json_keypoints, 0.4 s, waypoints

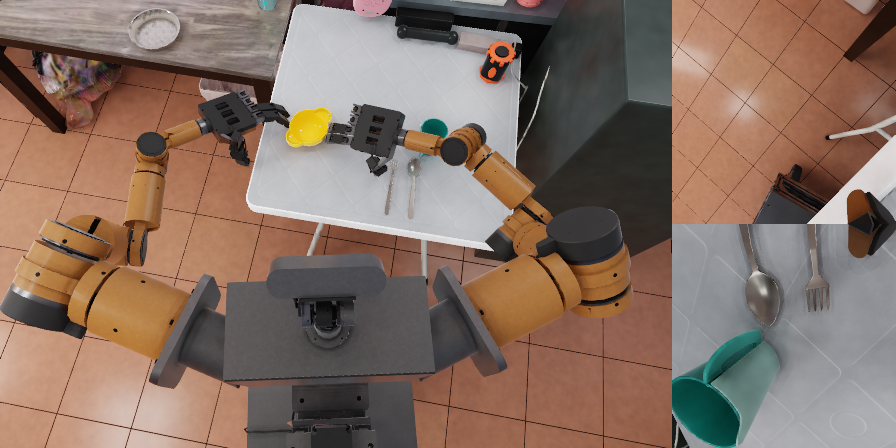R 502 -136 44, 8 -27 -96, -88 -47 6, 150, tips -96 -47 167, -179 -203 121, -154 -226 120, -37 -90 43, -19 -109 35. L 539 211 26, -28 -4 -96, 91 -33 -25, 151, tips -93 46 167, -177 203 122, -160 232 110, -37 90 43, -18 109 35. Camera -195 -2 1345, 34 -2 -94, -3 -100 1
{"right": {"points": [491.6, -102.7, 159.3, 576.5, -95.9, 39.5, 426.8, -175.3, 49.2], "thumb": [-95.8, -46.9, 166.6], "index": [-179.3, -203.3, 121.0], "middle": [-154.0, -225.9, 119.5], "ring": [-37.0, -90.2, 43.0], "little": [-18.8, -109.1, 35.5]}, "left": {"points": [572.7, 216.4, 140.9, 616.2, 182.7, 4.2, 461.0, 239.9, 47.7], "thumb": [-93.2, 45.9, 166.9], "index": [-177.2, 202.9, 121.9], "middle": [-160.3, 232.2, 109.9], "ring": [-36.6, 90.3, 42.8], "little": [-18.4, 109.1, 35.2]}}

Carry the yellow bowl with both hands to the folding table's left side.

{"right": {"points": [487.4, -111.5, 159.5, 572.4, -104.7, 39.6, 422.4, -184.1, 49.4], "thumb": [-95.8, -46.7, 166.7], "index": [-180.9, -204.6, 119.2], "middle": [-157.1, -228.3, 115.4], "ring": [-37.7, -90.6, 41.9], "little": [-19.3, -109.5, 34.5]}, "left": {"points": [575.7, 224.4, 141.8, 618.9, 190.2, 5.1, 464.0, 248.1, 48.7], "thumb": [-94.2, 46.0, 166.9], "index": [-180.5, 205.7, 118.5], "middle": [-159.3, 231.5, 111.3], "ring": [-36.6, 90.3, 42.9], "little": [-18.7, 109.3, 34.6]}}
